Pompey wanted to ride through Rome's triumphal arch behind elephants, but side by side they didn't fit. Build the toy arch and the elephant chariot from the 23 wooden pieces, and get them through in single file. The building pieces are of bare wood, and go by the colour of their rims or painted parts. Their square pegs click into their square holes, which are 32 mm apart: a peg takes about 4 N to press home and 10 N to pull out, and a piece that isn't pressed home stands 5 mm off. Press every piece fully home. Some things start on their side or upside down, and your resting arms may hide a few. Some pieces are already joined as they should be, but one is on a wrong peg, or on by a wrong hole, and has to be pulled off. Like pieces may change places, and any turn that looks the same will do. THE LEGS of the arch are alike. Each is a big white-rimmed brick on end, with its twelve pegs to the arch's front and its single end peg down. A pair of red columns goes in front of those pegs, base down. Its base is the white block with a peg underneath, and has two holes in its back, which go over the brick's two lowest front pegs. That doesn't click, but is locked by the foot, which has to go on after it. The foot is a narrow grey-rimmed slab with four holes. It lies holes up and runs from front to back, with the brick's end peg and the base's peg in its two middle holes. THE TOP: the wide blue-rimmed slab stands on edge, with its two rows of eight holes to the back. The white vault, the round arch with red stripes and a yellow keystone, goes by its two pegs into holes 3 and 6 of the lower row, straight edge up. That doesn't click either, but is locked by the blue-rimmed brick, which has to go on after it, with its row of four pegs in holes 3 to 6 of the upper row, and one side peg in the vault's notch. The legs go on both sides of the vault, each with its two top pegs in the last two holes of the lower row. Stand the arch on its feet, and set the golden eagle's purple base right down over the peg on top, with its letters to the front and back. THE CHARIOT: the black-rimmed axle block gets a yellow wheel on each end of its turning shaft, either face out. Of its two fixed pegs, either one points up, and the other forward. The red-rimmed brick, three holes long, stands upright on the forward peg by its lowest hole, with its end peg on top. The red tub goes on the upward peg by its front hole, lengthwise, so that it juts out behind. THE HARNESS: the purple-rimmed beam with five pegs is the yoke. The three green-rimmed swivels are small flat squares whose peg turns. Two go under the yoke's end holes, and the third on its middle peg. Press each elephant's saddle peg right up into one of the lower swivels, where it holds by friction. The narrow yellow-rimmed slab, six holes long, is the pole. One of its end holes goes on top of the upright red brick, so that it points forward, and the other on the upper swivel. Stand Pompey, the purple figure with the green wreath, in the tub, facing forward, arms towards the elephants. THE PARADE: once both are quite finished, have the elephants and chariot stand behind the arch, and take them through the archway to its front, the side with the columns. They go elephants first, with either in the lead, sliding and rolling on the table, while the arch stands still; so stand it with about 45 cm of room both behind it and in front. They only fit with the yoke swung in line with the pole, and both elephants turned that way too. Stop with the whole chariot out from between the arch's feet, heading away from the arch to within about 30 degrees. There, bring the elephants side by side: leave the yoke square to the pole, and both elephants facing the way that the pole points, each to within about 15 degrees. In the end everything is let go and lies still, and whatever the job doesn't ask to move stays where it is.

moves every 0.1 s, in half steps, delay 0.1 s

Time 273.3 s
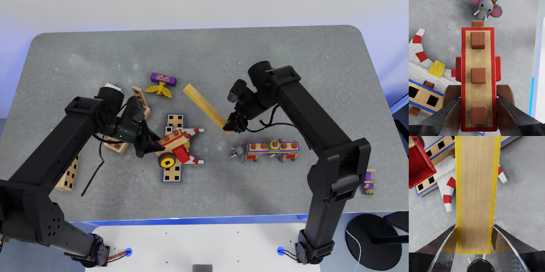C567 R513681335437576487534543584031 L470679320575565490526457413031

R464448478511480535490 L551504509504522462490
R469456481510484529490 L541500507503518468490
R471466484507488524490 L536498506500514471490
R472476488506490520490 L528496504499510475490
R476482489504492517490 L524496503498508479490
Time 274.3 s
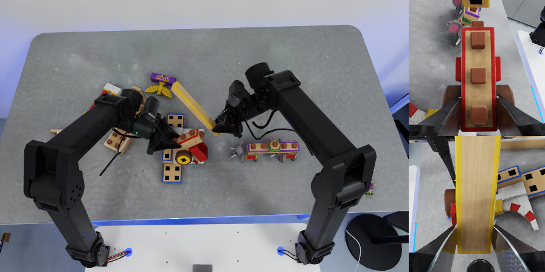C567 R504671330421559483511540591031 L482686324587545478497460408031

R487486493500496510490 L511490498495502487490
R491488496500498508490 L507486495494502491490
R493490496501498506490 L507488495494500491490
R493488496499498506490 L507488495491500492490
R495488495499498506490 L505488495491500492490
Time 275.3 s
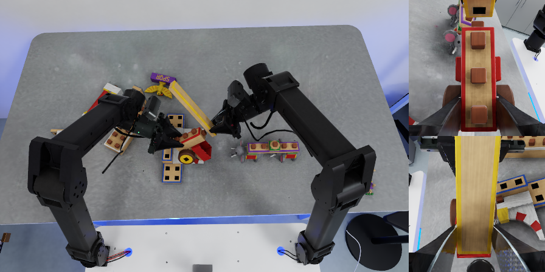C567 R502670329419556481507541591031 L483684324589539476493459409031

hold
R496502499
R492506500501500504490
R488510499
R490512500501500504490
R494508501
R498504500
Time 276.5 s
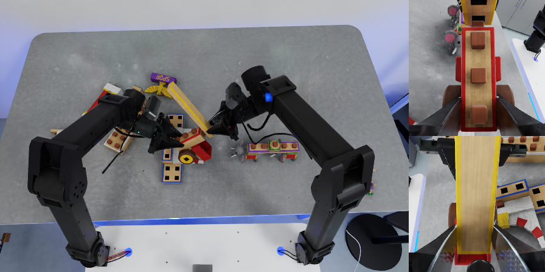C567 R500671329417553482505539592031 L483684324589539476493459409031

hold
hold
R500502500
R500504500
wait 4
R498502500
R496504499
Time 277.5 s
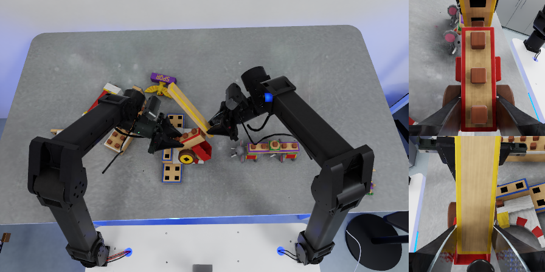C567 R500672329417553482505540592031 L483684324589539476493459409031

R494504499
R492504498
R492504498
R492504498
R494504499
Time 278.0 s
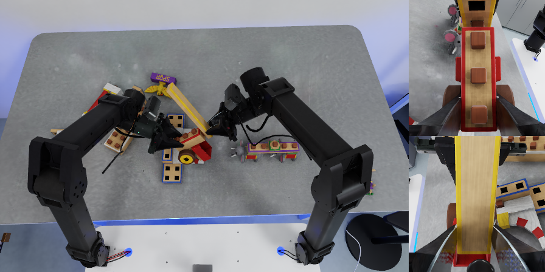C567 R499672329417553482506540591031 L483685324589539476494459409031

R498504502
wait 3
R494504499500498498490 L502496500
R491506496 L504494501500500498490
R491508496 L506492501501502496490
R487508495 L508488500
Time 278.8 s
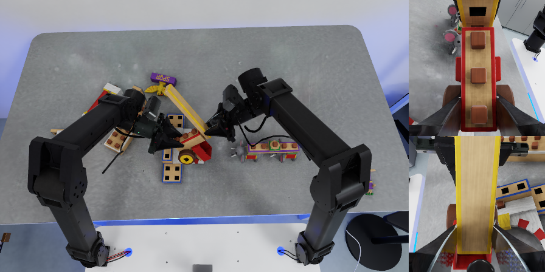C567 R498673329417553482506540592031 L483685324589539476494459409031

R489506496 L510488500501502494490
R491504496 L510486500502502492490
R493502496 L510484500502502492490
R493500496 L510484500502502492490
R493500496 L510484500502502492490
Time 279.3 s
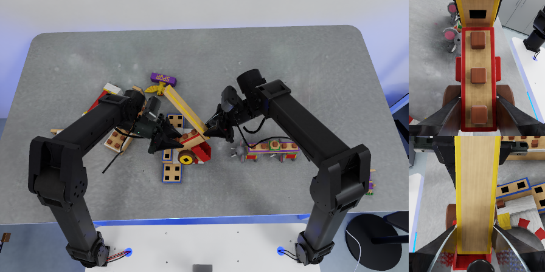C567 R498674328418554482506540591031 L483685324589539476494458410031

R493502496 L510484500502502492490
R495500497 L510486500502502492490
L508488500499500494490
L506488499
L506488499
L506490499
L506488499
R496502499 L506490499
R496502499 L506490499
R496500499 L506490499
R496502499 L506490499
R497502497 L506490499
R497500497 L506490499
R498500500 L502494498499500496490
R502498502 L498498500498500498490
R502498502 L496500499
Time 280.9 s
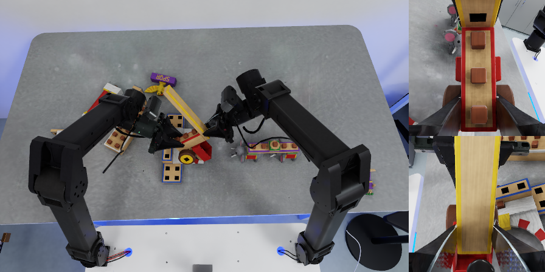C567 R497674328418554482506540592031 L484685324589539476493459409031

L496500499
hold
L496500501
L496500501
hold
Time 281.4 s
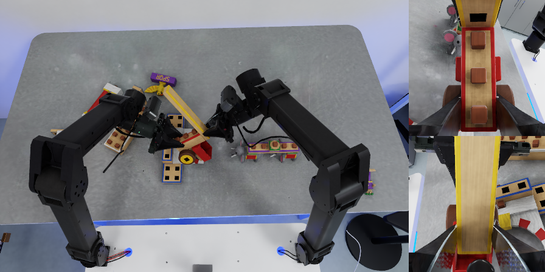C567 R497674328418554482506540591031 L484685324589538475493458409031

hold
hold
hold
hold
hold
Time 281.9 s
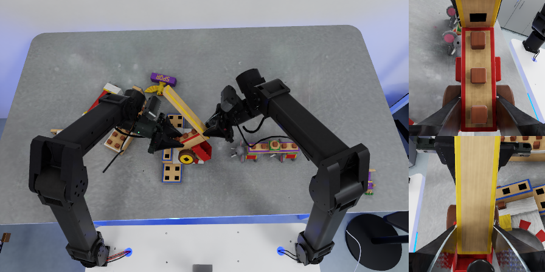C567 R497673328418553481505540591031 L484685324589538476493459409031

R502500502500502500518
R502500502500502500518
R502502500500502498515
R505504497 L494516501503498513490
R504504499 L493518503503500515490
L494516501502500511490
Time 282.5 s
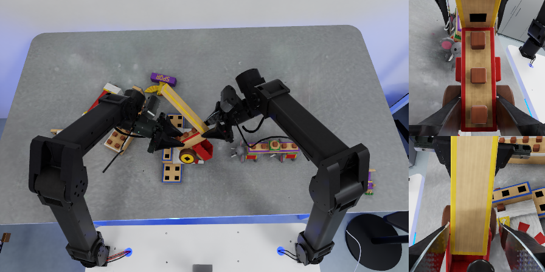C567 R497673328417553482504539592047 L484683324590535476492459409031

L496510501501500506490
L498506502
L498506500
R506496499
R513494499
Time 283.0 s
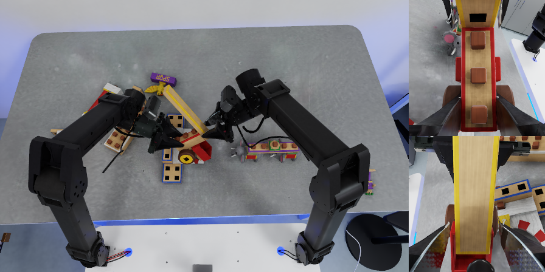C567 R497673328418554482506540592047 L484684324589538476493459409031

R530472504
R545454510
R541454511
R534450503501500504500
R533442501503500507500
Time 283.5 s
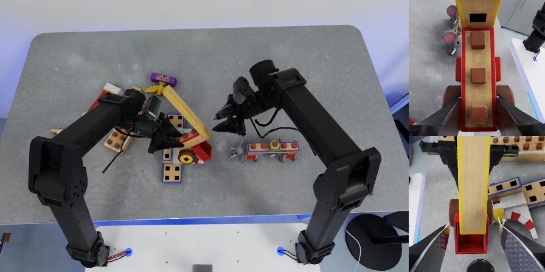C567 R505666331418555484508539592047 L483684324589539476493459409031

R535432501505500507500
R538428502510500510500 L508498502502500502490
R539430500512502511500 L514496501503502503490
R536432502514502513500 L518494502505504505490
R537430498516504512500 L534486505509506506490
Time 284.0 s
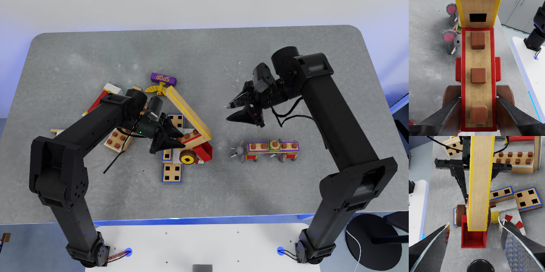C567 R514652332415552489509533594047 L485685324588540475492460409031

R538430496518504512500 L547480508514506509490
R538430494518504512500 L554480507516506512490
R522440492518502512500 L560474509518506510490
R506452489516502512500 L563468509521504509490
R498458489514502509500 L560468507519502506490
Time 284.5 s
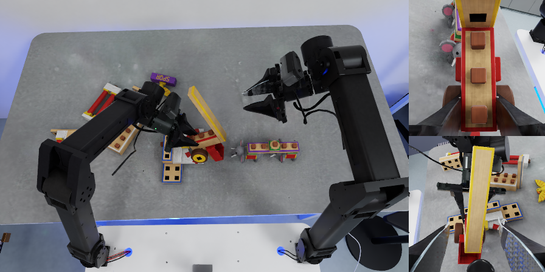C567 R523638332412547500511521597047 L496682325583550474489469406031

R499472496509502508500 L537476508513500505490
R498488500 L529474508510498502490
L527474508510498502490
L529476506510498500490
R498496500 L528476504511500498490
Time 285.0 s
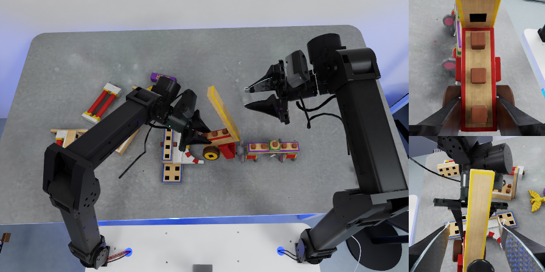C567 R523634331411545503512516598047 L505679325580555477489476404031

R498496500 L521478509510498500490
L518476510510498500490
L517478508509498498490
L517478506509500498490
L517478506509498498490
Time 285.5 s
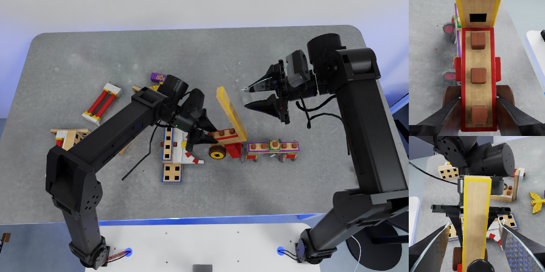C567 R522633331410543503511516598047 L509677324579557479488480403031

L515480507507498497490
L509484508
L504486509
L504488509
L505488507
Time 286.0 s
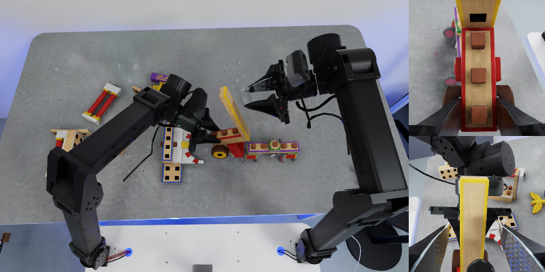C567 R522633331410543503511516598047 L510676324580557479488481402031

L503488507
L503490507
L501492504
L502494502
hold
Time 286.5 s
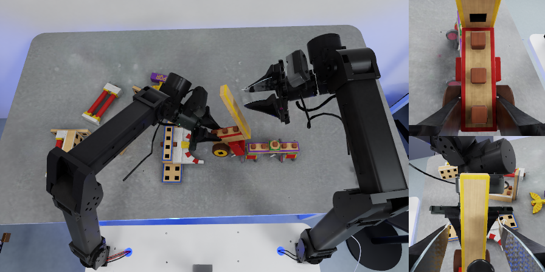C567 R522633331410543503511516598047 L511675325580557481488483402031

hold
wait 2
R494504499
R490506500
R479512502
R473514502500498500500
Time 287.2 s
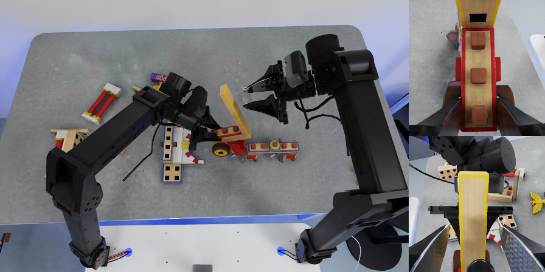C567 R521634331410543503511516598047 L511674325580557481489483402031

R479512502
R481510502
R483510503
R483512503
R489510502
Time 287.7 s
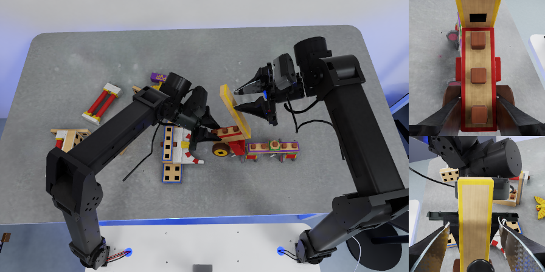C567 R516636331409542501509517598047 L511674325580557481489483402031

R491508504
R489508504
R487510501
R487510501
R493506503
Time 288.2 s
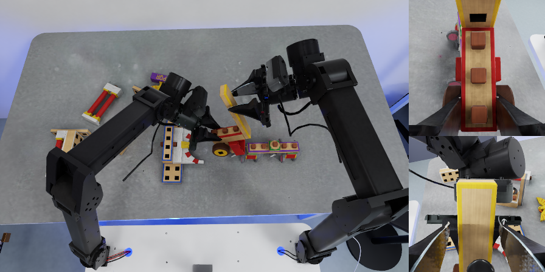C567 R513638331409542501509517598047 L511674325580557481489483402031

R497504503
R502504502
R500504502
R500504502
R502504502
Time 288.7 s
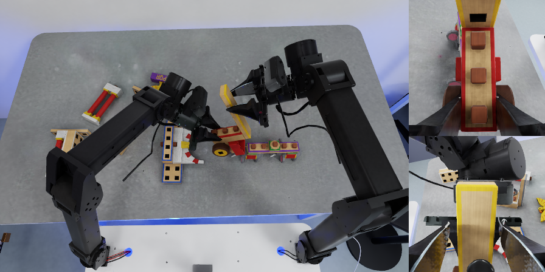C567 R512638331409542501509517598047 L511674325580557481489483402031

R502504500
hold
hold
R500500502500500500460
R500500502500500500460
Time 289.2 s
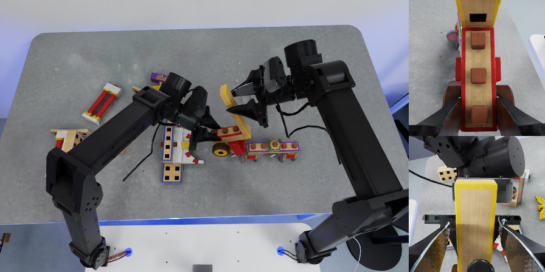C567 R512639331410543502510516598040 L511674325580557481489483402031

R500500500500500500467
R500500500500500500471
R500500500500500500471
R500500500500500500471
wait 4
L500500500500500500515
L500500500500500500515
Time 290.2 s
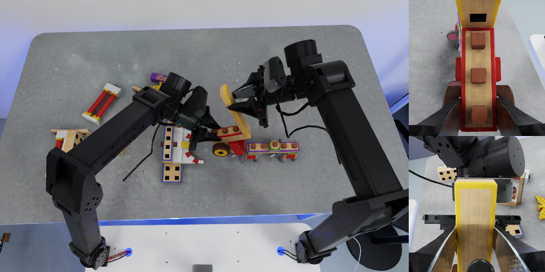C567 R512639331410543502510516598031 L511674325580557481489483402031

L500500500500500500513
R498494498 L498506500
R497494497 L498508500
R497494497 L498508500
R498494498 L498508500
R498494498 L498508500
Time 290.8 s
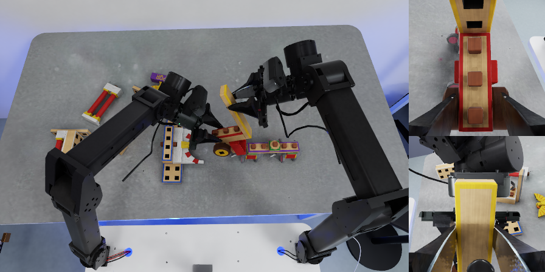C567 R513639332410544502511516598031 L511673325581556481488484402044

R498496498 L498506502
L494502501
L489500502
L474480507
L461460512
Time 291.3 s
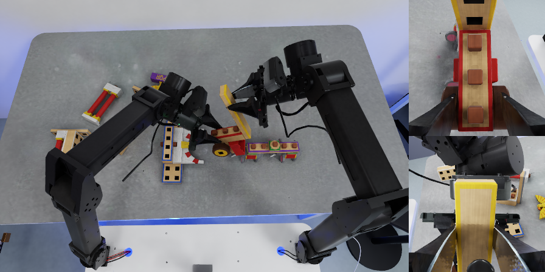C567 R512639331410543502510517598031 L510674325580557480488483402044

L454438513
L456426505
L468438497
R505494505505502497490 L483466492
R509488508508504491490 L495488495
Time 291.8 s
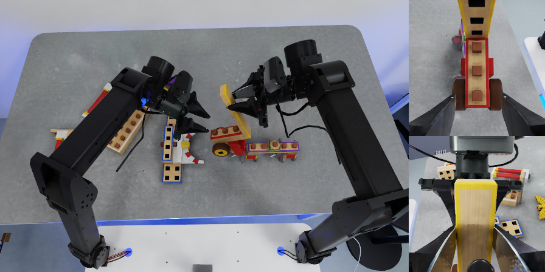C567 R512639331410543502510516598031 L501662328580557482489483402044

R521476515518506481490 L498492498
R532472521524510472490 L500492498
R542474521527512467490 L500492498
R547476518526512465490 L500492498
R552484515524512462490 L500494498
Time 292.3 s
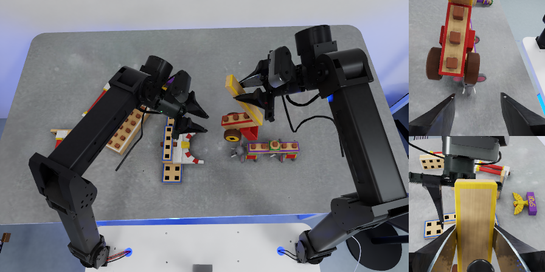C567 R517630334417554514516498599031 L501662328580557481489483402044

R557492512523512460490 L500494498
R561508511517512457490 L500496500
R565520512516512454490
R569542511508510453490
R571558511502508451490
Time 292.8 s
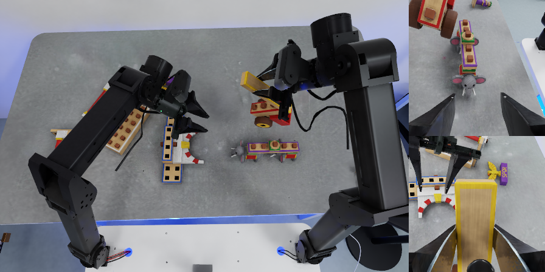C567 R529629336436571528519479596031 L501661328580556481488483402044

R549542508501504465490
R544550505496502469490
R547560502495502468490
R549562502493504466490
R549562500493502466490
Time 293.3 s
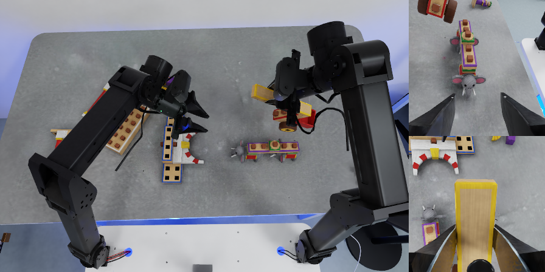C567 R538641336454585526515478597031 L501661328580556481488483402044

R548566496493500468490
R550570494491498467490
R553570493491498467490
R552570487489496467490
R553570483489496467490
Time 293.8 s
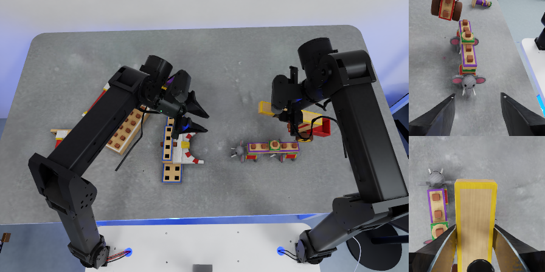C567 R546656333470594517509485598031 L501661328580556481488483402044

R554568477487496466490
R556566475487496466490
R557566473487494466490
R553568474488494469490
R548570476490494471490
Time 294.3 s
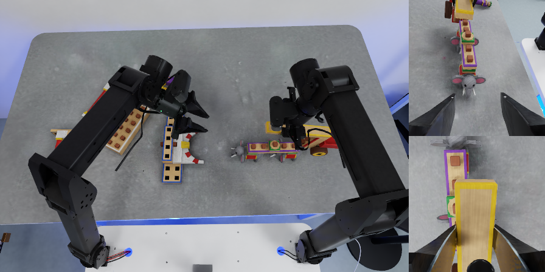C567 R554672327487599505503496600031 L501661328580556481488483402044

R546568477489494473490
R538542486494496478490 L506506491503498507500
R528516494497498483490 L513512486503496513500
R523500499501498488490 L523528476508488522500
R521500498499498487490 L531544470510480531500
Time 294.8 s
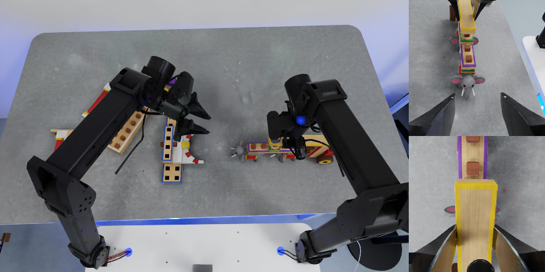C567 R558682324495600500499500600031 L503661325578560483490485402044

R521500496499500487490 L541554478514472532500
R521500496499500487490 L547556492517468526500
R515500497498500491490 L551558503518462520500
R509500498 L552552505519458514500
R504500499 L552542505522456505500
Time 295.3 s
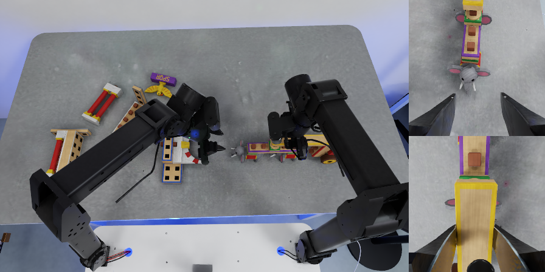C567 R560682323499600499499501600031 L513673319565576503509496401044

L552534505521454498500
L549524502520454492500
L547516500519454488500
L544510497518456481500
L540506494517458477500
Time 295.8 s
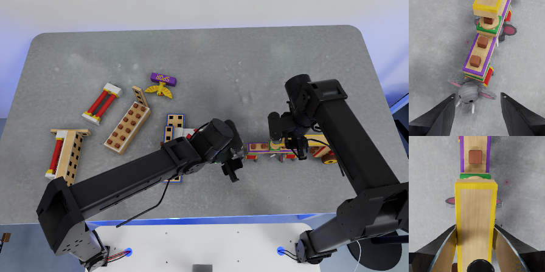C567 R560682323500600499499501600031 L525681315561572533538511408044

L537506491514458474500
L537502489513458470500
L533508489511462470500
L528514492508468473500
L521512496505472477500
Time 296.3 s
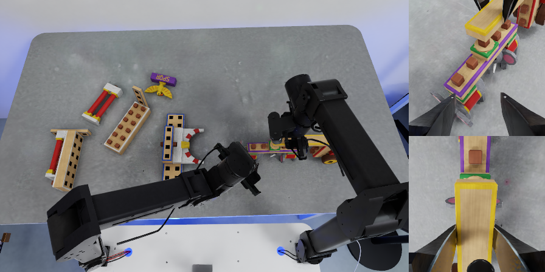C567 R560682323500600499499501600031 L534683310561557555561510422044

L515508497504478480500
L511508498503482484500
L509508498503484486500
L504512499503484488500
L504512499503486488500
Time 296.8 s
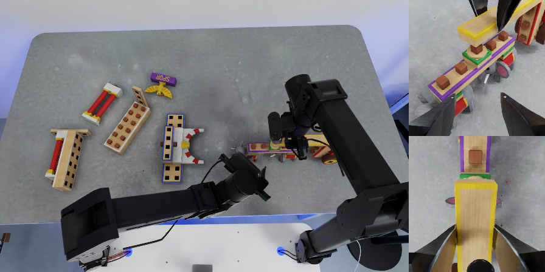C567 R560682323500600499499501600031 L539685308561548563570503429044

L504512499502486490500
L502508498502488490500
L498506502501490494500
L495504505501492496500
L492506507500492498500
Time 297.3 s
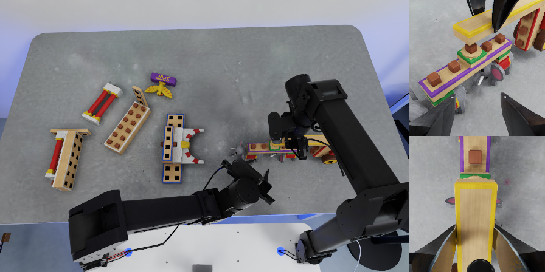C567 R560682323500600499499501600031 L541686306561544566574499432044

L494506507502494498500
L494506507502494498500
L492506507502494500500
L495504505
L498502502
